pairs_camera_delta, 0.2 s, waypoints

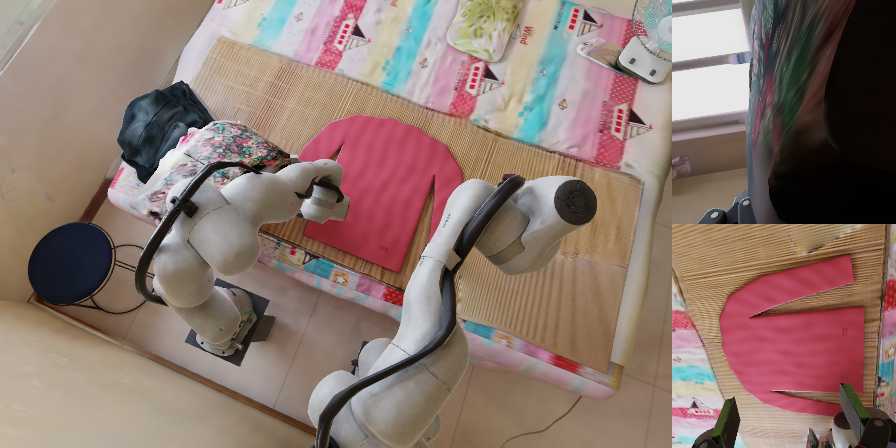R 361 -40 890, 2 -2 100, -42 91 3, 87. L -291 -145 1199, -95 -29 13, 4 30 95, 38. Camera 1338, -1 -28 -96

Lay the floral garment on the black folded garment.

R: position x=+0 y=+0 z=+0 grip=-1 | L: position x=-2 y=+3 z=+0 rotation rx=+0.2 ry=+0.1 rz=-0.3 grip=-37
